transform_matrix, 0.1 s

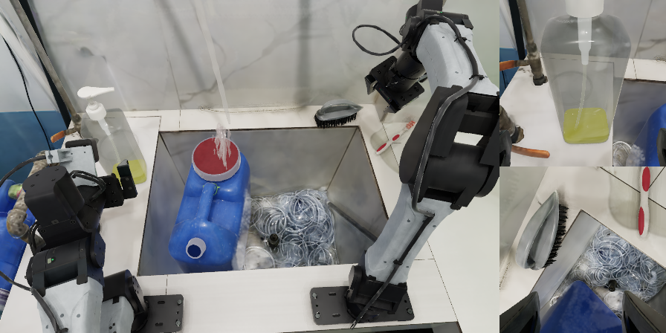R 416 -331 182, 33 0 -94, -80 -53 -28, 56. L 241 281 195, 91 14 -39, 15 -99 -2, 98. Camera -117 0 721, 55 -2 -83, -5 -100 0
right matrix: 0.502 -0.799 0.332 0.416 -0.846 -0.532 -0.002 -0.331 0.179 -0.280 -0.943 0.182; gripper: 0.056
left matrix: 0.388 0.147 0.910 0.241 0.038 -0.989 0.143 0.281 0.921 -0.020 -0.389 0.195; gripper: 0.098

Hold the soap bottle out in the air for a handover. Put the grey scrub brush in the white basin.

right matrix: 0.290 -0.906 0.308 0.463 -0.957 -0.285 0.061 -0.298 0.033 -0.312 -0.949 0.163; gripper: 0.047
left matrix: 0.363 0.152 0.919 0.240 0.059 -0.988 0.140 0.281 0.930 0.003 -0.368 0.198
